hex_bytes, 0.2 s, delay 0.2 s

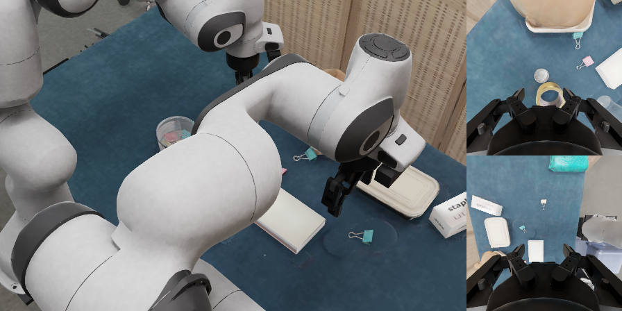R 199 873 618, 0 100 -2, -67 -2 -75, 85. L 22 1064 1043, 1 100 -1, 12 -2 -99, 85. Camera 1178, 0 78 63, 100 0 0

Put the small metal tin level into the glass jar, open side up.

80080080080080080000382A7ED8888127FA791003
